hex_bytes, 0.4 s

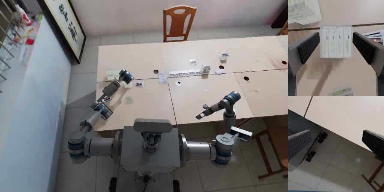R 466 1193 508, -3 97 22, 84 -9 53, 93. L -145 1308 909, -1 90 43, 100 0 1, 65. Camera 1388, 1 87 49, 100 -2 0

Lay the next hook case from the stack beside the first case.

80080080080080080000F82985C6C67A88278AC5EA
